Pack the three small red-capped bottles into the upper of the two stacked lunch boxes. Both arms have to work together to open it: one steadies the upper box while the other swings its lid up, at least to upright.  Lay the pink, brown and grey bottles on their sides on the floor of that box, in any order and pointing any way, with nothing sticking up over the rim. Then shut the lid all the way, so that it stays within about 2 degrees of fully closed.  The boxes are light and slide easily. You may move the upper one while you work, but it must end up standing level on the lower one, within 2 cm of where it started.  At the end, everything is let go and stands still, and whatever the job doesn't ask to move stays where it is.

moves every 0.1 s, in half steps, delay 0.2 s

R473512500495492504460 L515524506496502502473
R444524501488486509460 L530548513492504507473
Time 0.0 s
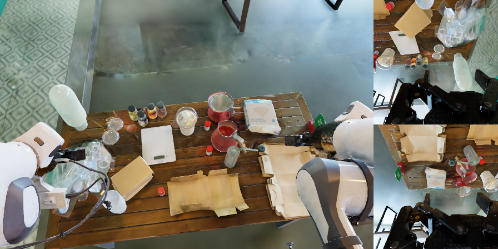C560 R581668334497588547400501491088e575622185 L410666322495588547400498493088e431623173

R428528504486484512460 L540562520491504508476
R436524505487484510460 L535556521492502507487
R439524502489484512460 L532552517492502507500
R436526502489482512460 L535554516491504508500
R435524504489482512460 L536556515493506510500
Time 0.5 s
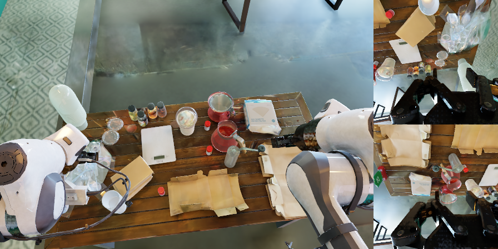C560 R567675334485592537402493479051e581617190 L417679324492591541400493496060e431617178

R435524504489484512464 L536554512496508509500
R435524504489484512474 L537554507498508509500
R435526504490484513484 L539556504497510510500
R436524505490484513493 L539556504497512510500
R438524504490482513500 L540554503498514509500
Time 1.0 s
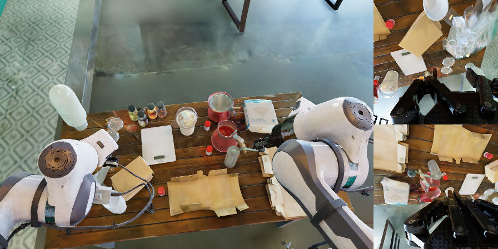C560 R549682334471593524408480466003e588610201 L427693327487592536401484504060e431611186

R435524504490482513500 L541552498500516510500
R434526506490484513500 L542552494500518513500
R435526504490484513500 L546550489501524516500
R435524504492484514500 L545548486501528516500
R436524505491484516500 L542538481501530516500
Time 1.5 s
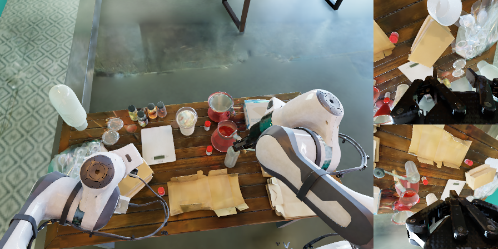C560 R533689335458590510417467455000e591603216 L438707326483591537406474520060e430606193

R436526505491484516500 L538530479500530517500
R435526507492484514500 L535520479501530518500
R434524506492484514500 L531518478500532520500e378496547
R433524503491484516500 L522510484502530524500
R435524504491484516500 L516506489504526525500
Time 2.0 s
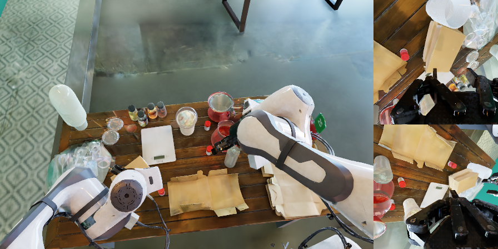C560 R516696335447584495430453447000e589598233 L448716321480588543421460546060e417604200

R436524505492486517500 L515520494510522527500
R435524504492486517500 L516538495513520527500
R435524504492484517500 L517558500518518526500e541462593
R436524505492484517500 L515562506519514524500e583460596
R438522506494486515500 L510558513517512520500
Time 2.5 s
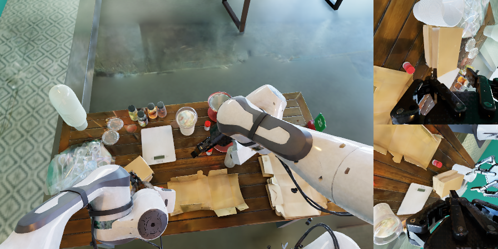C560 R499703335437575481445440442000e580596250 L452722318470579554446439558060e408602213

R452520504495490514500 L510548517512508514500
R460514503496492509500 L500534520511506508500
R479506502498496506500 L499518512506502505500
R480504503498496506500 L497512510
R480504500498496506500 L495510516
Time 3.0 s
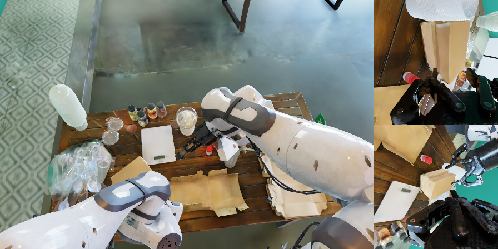C560 R486708335432567471458431440000e568597262 L454735320464567565460426554060e426595233

R479510502496494505500 L491516516
R482508501 L496516512
R484504501499496504500 L499510512
R486504502 L497510510
R486506502498498506500 L496512509
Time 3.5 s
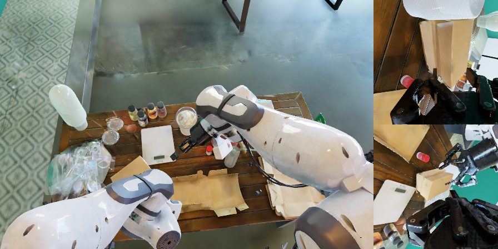C560 R482710335430564467463429440000e563599266 L452738323464566566460425553060e431595239

R484506501496496505500 L497512510
R490502500 L500506507
R496500502 L499502504
hold
hold
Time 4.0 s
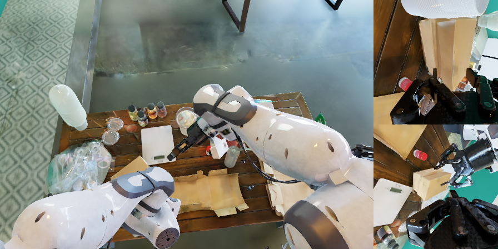C560 R479711336429561464467427441000e560600268 L451740325464566566460425553060e433596243

hold
L497508508
L494514515
L495514514
L498512513
L496510512
L492514511
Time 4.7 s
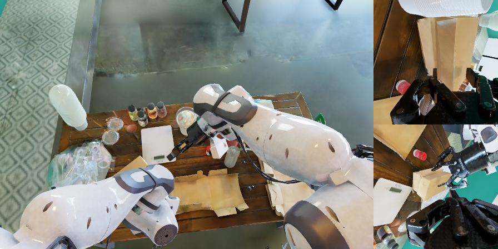C560 R479711335429561464467427441000e560600268 L450742328464566566460425553060e435596246

L497510508
L500506507
L497506508
L494510511
L494512511
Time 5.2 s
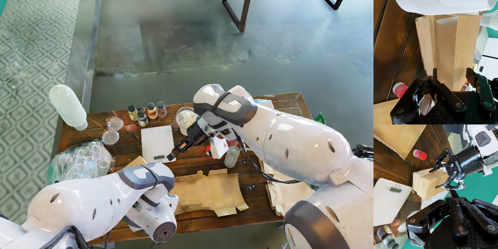C560 R479711335429561464467427441000e560600268 L449744330464566566460425553060e437597249

L498506506
L499504502
hold
hold
L500502500500502500460
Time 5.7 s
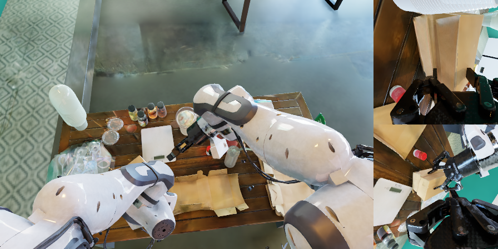C560 R479711335429561464467427441000e560600268 L448745331464566566460425553061e438597251

L500502500500502500460
L501502498500500500460
L500502497500500500460
L500502497500500500460
hold
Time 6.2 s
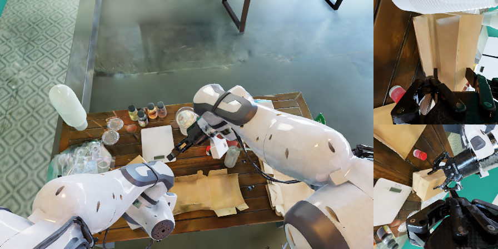C560 R479711335429561464467427441000e560600268 L448745332464566566461425553058e437597251

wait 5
R489510494 L501490496
R477522488 L502478494497500498490
R470532487 L500466493495500496490
R468532489 L499462494494500495460
R471526489 L501462496486500489460
R471524489 L507462498476500482460
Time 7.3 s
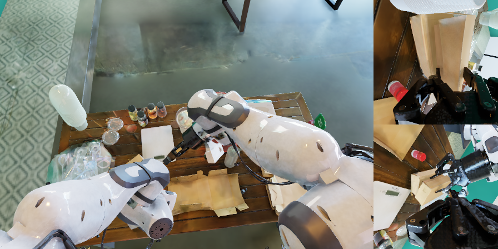C560 R475715333429561464467427441000e558601269 L449740331466568565459427555049e432596245

R471528489 L502460504472500477460
R471528489 L502464504472500477460
R473526490 L504474501474500478460
R476520492 L503478500478500483490
R482518494 L501482498482502487490
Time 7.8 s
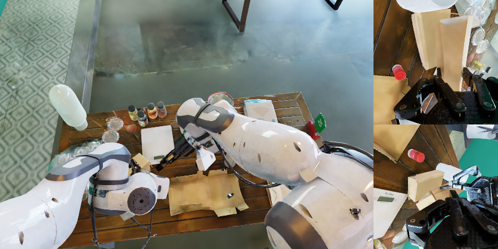C560 R467721329429561464467426441000e553603271 L450731331480585549447448567046e421596232

R491510498 L505490496490502493490
R493510500 L501494498492500494490
R490508500 L500494500490500493490
R487512498 L498490503489500492490
R485514496 L496490502489500492490
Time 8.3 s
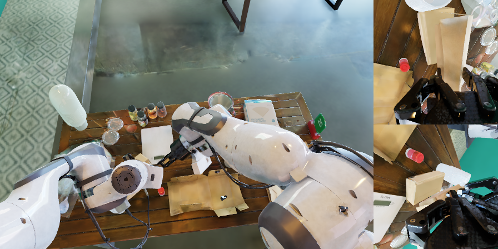C560 R464724327429561464467426441000e551604272 L450727332489591539443462573046e415597229

R488512496 L500492500489502492490
R491510498 L500494500492502494490
R494506501
R498502503 L504500498
L504500498
